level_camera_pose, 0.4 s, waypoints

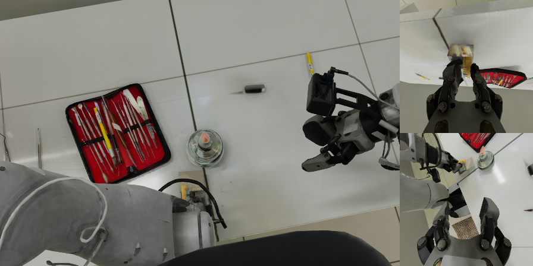R 187 766 186, -72 67 -20, 22 48 85, 72. L -24 913 108, 3 95 30, -99 6 -9, 17. Camera 967, 0 96 27, 100 0 0
R547691296428567480522548585072 L494728277503595530401506491017

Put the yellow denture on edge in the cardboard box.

R547691296428567480522548585071 L494728277504595530401507491030
